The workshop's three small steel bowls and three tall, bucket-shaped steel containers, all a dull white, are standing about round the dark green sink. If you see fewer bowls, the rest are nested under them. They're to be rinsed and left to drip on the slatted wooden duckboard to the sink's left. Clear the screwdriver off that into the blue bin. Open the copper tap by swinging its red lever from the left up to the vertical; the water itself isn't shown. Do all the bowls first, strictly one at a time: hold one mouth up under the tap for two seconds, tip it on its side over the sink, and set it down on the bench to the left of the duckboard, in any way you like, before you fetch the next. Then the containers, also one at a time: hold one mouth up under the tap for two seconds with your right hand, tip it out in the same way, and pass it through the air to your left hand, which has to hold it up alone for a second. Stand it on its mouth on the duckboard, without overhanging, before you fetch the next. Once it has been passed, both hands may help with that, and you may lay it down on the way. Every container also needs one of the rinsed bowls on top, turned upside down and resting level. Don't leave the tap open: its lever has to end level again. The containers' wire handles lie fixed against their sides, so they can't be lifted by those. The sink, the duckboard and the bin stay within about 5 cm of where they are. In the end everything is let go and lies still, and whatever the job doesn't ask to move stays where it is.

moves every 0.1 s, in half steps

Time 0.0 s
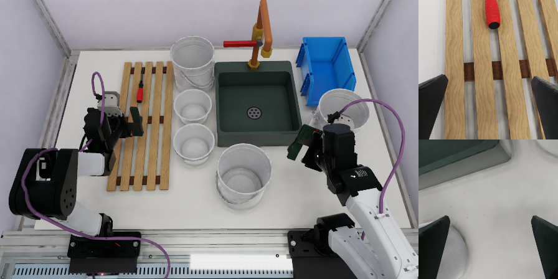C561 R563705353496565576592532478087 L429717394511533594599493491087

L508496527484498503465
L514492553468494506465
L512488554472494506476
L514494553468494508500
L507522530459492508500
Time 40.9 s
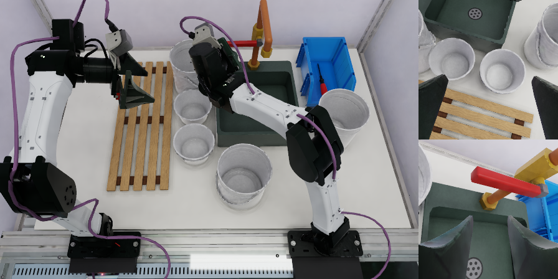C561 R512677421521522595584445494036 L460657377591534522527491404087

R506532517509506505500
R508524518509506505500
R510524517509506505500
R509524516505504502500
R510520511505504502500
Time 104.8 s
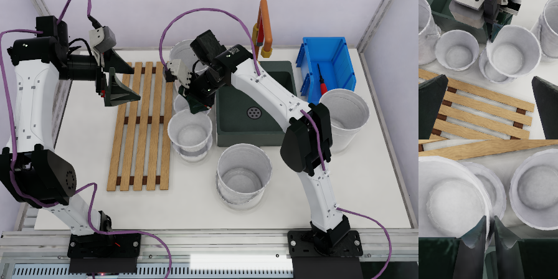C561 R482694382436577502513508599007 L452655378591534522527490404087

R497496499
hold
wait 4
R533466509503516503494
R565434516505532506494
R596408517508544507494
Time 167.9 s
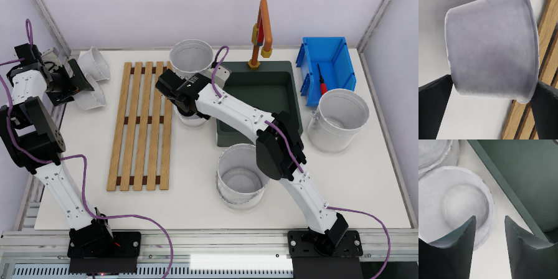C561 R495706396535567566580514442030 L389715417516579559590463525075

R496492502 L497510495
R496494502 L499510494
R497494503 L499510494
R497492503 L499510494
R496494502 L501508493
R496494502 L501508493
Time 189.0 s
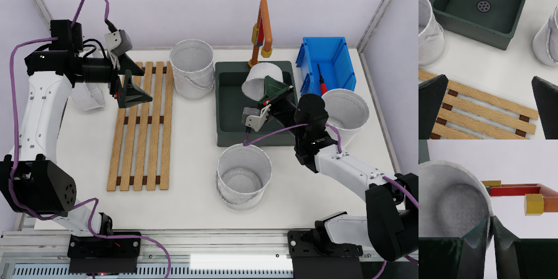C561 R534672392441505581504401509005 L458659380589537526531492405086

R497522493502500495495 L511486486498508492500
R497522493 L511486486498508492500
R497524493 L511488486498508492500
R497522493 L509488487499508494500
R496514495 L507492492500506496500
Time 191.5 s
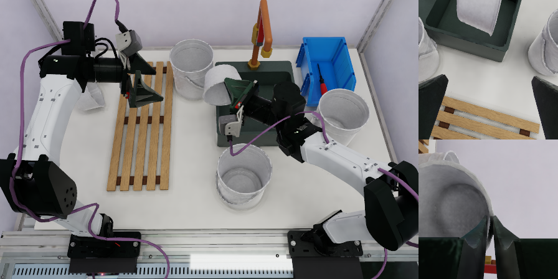C561 R504664384415508552497401512005 L465659380592532522526492404086

R424452473490460498495 L501506506499494503500
R445464477492470497495 L499508507499494503500
R452470478494474496495 L497508508497494503500
R460476481494478496495 L497508508497494503500
R461472483495478498495 L497508508497494503500
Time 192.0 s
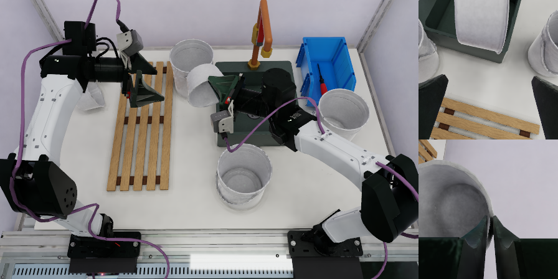C561 R495660382408511538495401514005 L466659380592532522526493404086

R465468485496480500495 L497510508495494504500
R471470485497482499495 L498510510495494504500
R474470488497484499495 L498508510497496503500
R476472487497484499495 L497504508
R477472489498486501495 L498500505
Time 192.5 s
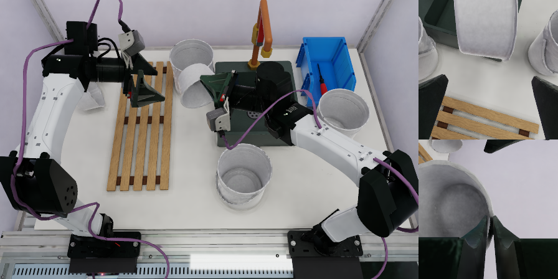C561 R490658380406512531493401516005 L466661381592533522527491404086

R477472489498486501495 L497498503
R481474487498488501495 L497498503
R487476491500490500495 L498498501
R492478493500492500495
R495478494500494500495
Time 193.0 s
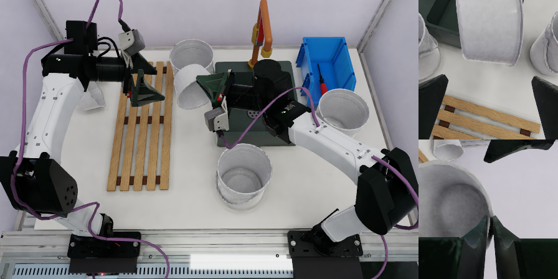C561 R488657379404512527492402516005 L466661381591534523527492404086

R493478494500494500495
R494476496
R496478495
R498490496
hold
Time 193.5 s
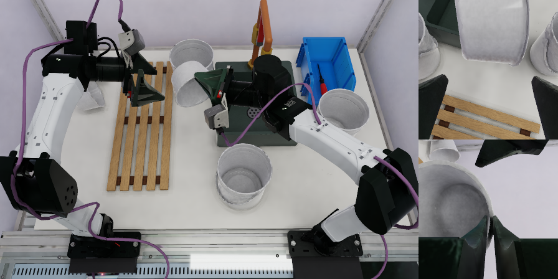C561 R487654379404512525492401515005 L466661381591534523527491404086

R502506499
hold
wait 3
L517500503499502503500
L533502505500502504500
L534502506500502504500
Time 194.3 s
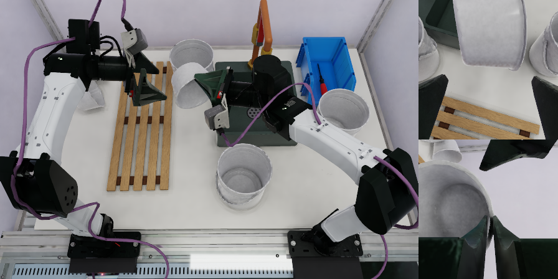C561 R487654379404512524491402516005 L468660381591535522526492404086

L532510512
L523514522500498504500
L515512524
L517512523
L519512518
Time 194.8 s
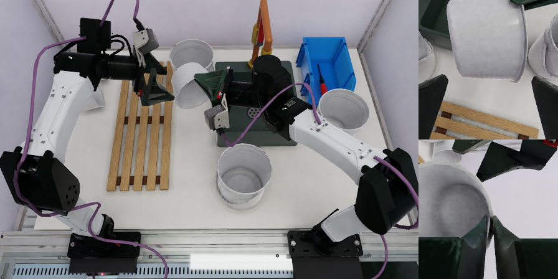C561 R487654379404512524491402516005 L472661382590537521526491404086

L519510518
L518512516
L518516516
L520520515
L519522513
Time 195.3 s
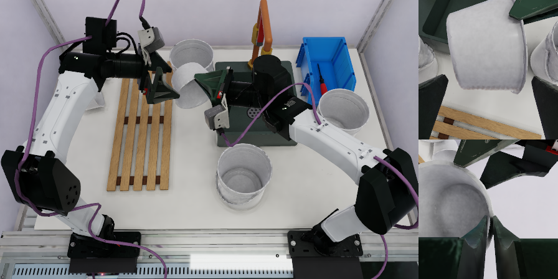C561 R487654379404512524491402516005 L475661383591536522526493404086

L514524511
L507524510
L504526509
L503528507
L503528507
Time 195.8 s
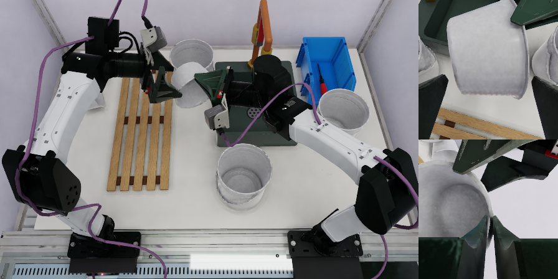C561 R487654379404512524492402516005 L477661383590536523527494404086

L503524505
L502514504
hold
hold
hold
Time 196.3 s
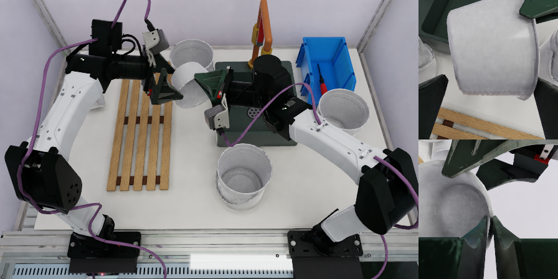C561 R487654379404512524492402516005 L477664384590537522527492404086

hold
hold
hold
L499498498500500500460
L499498498500500500460
L499498498500500500460
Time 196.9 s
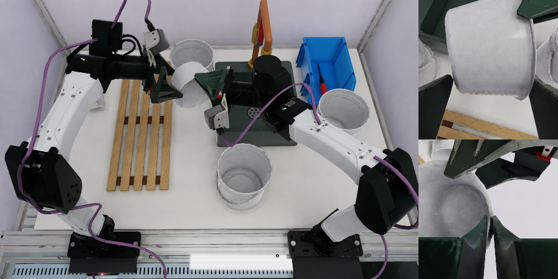C561 R487654379404512525492402515005 L477664384590537522527492404076

L497498499500500500460
L497498499500500500460
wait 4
R505500496500500500532
R507498492500500500532
R535496480498500501527
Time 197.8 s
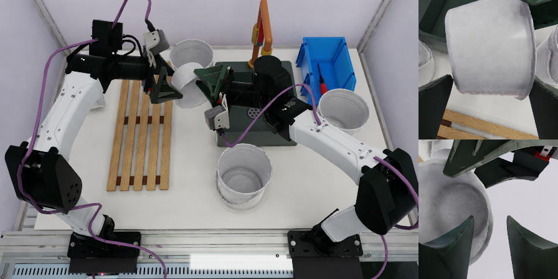C561 R487654378404512525492401515035 L477664384590538522527491404076

R558494469
R580496459493500499500 L492498502502496499490
R588498457488502499500 L485502500499492498490
R563512464483500497500 L485502500499490498490
R543538469468504493500 L463506502497480497490
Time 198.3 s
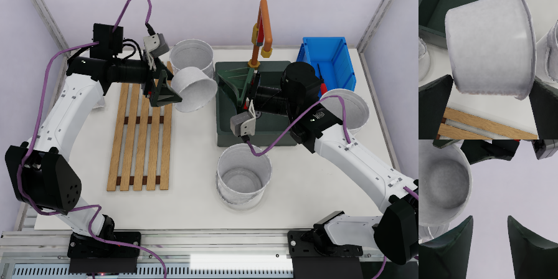C561 R502648372404508528495401512036 L476667383589539522529487405076

R530558475454510491500 L443502506495470498490
R528574478440516490500 L424508507492460497490
R530578479434522491500 L414510509490454498490
R529576482430528491500 L414518509488452497490
R529580482427530490500 L413520512486450498490
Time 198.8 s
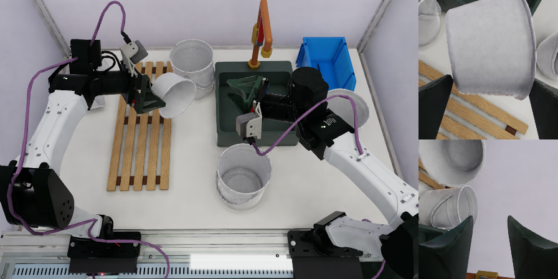C561 R507654369407517533495406535036 L461673382582543538551479416076

R526582479427530490500 L412524514486450498490
R527578477428528492500 L412526514486450498490
R519558480444522493500 L437514511490464498490
R521552479446522494500 L437514511490466498490
R520546477446524494500 L432514510491464500490
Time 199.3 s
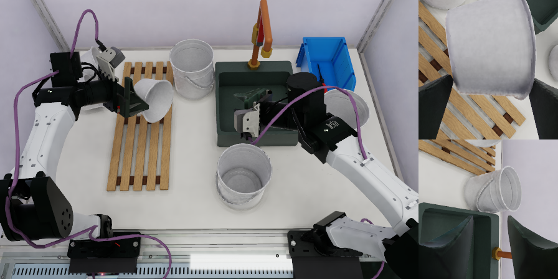C561 R511664366413531538499422562036 L447678382570548552569470435076

R515534480455520494500 L442514507493468499490
R516530477454520495500 L431518503491466500490
R518526476452522496500 L428518502491464500490
R515520480459518497500 L437514503493468499490
R516524477456520496500 L428520502489466501490
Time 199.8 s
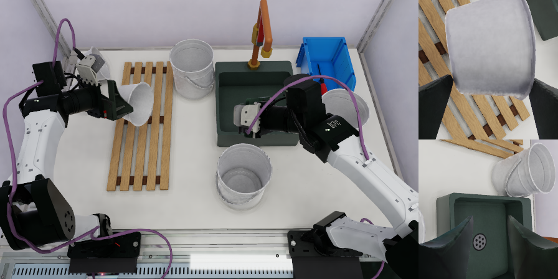C561 R514670363418542539505437578036 L435684382558553562581466453076

R518528476454522495500 L428522500488466499490
R514524478458520495500 L434520500489470501490
R514526478454520497500 L428530496487466500490
R516532477452520496500 L427532494484466499490
R514530478455518494500 L433530493486468498490
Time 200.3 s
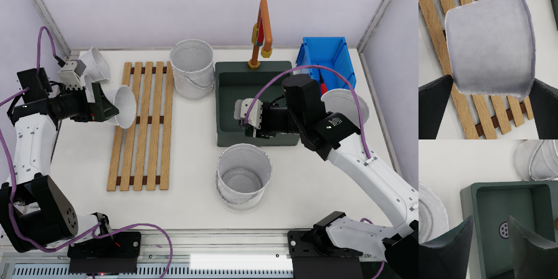C561 R517675360422551538513454588036 L422688381545558568589463472076

R517532479454520495500 L423532496484466499490
R519532480453522493500 L422538498484464499490
R519528480455522494500 L428538498484468499490
R519528480455522494500 L423546500481466498490
R523528478454524495500 L419548502481466498490
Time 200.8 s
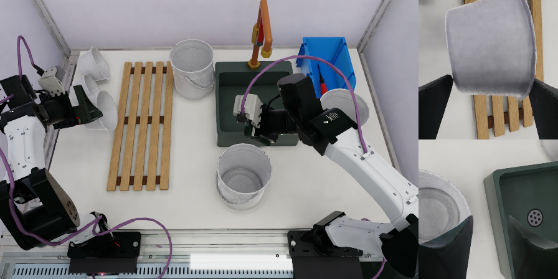C561 R519680357427560533520473594036 L408693380532564570592462493076

R522526481455522494500 L424544502483468497490
R522526481455522494500 L420548504484466499490
R521526479455522494500 L422546507487466500490
R519522478461520496500 L428542511489470501490
R515516480465516496500 L438546513492476502490
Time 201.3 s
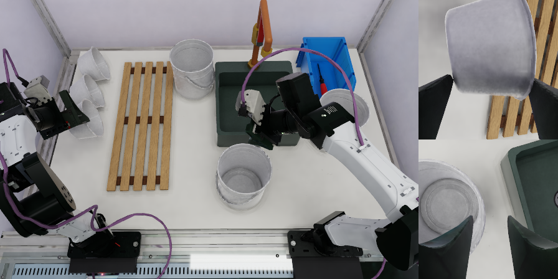C561 R522685355432568528530491595036 L396702379520572567591461515076

R509508482472512497500 L451546514496480502490
R509504485477510497500 L462542513499484503490
R506502489479508498500 L467540511499486503490
R506500489482508499500 L473534513501490502490
R503498492484506499500 L477530513503492503490
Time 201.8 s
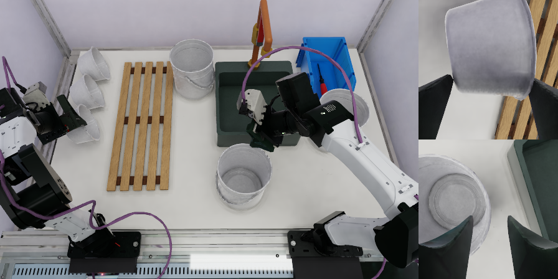C561 R523686354433570526534497594036 L392709380516574565590462521076

R503496492487504500500 L483528510503494503490
R501496493488504499500 L484526508503494501490
R501496493488502499500 L484524509503494501490
R501496493491502500500 L484524509
R501500493493502499500 L486520509
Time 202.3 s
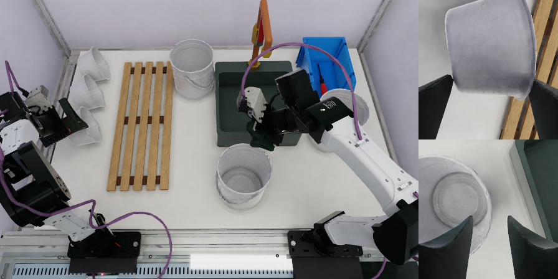C561 R524686354434571525535500594036 L391712380515574566590462522076

R501502493 L486514509
R500500496 L486510509
L485508507
L487510506
R496498502 L488508503
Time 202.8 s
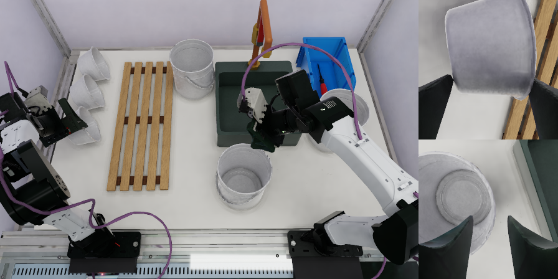C561 R524686353435572523536503593036 L390713381514573567590462522076

L494508501
L497506497
L498506496
L500506496
L500506496
L500506496
L500506496
L500506496
L500506496
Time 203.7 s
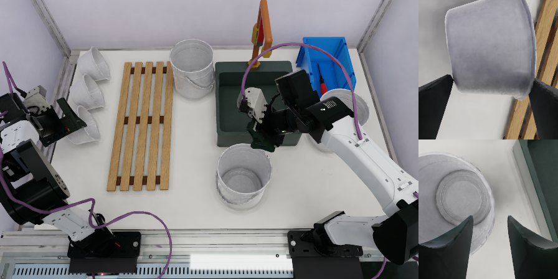C561 R524686353435572523536503593036 L389713382514572568589462523076

L500506496
L500504496
L500506496
L500504496
L500504496
L501504497498502501514
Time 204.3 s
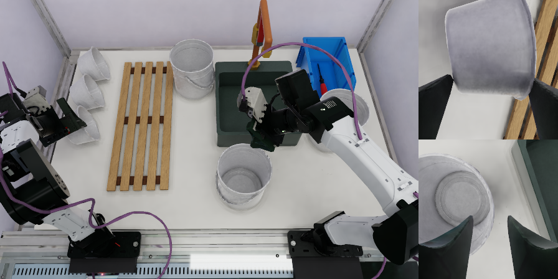C561 R524686353435572524536502593036 L389713382514572568589462523076

L503504497498502501512
L503504497498502501511
L505494502
L502482508507502501500
L502480510507502501500
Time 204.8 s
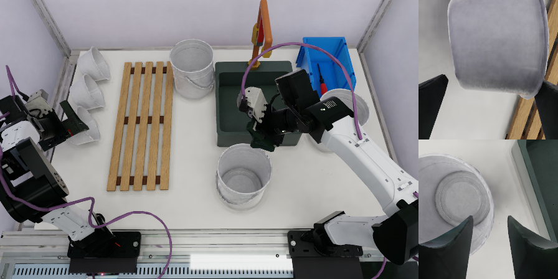C561 R524686353435572524536502593036 L389717380513575564589463525086

L502480510507502501500
L502480510507502501500
L502480510507502501500
L502474504507502501500
L503468497507502501500
L504454480506502499500
R500502500 L505446463
R492518502 L504444452
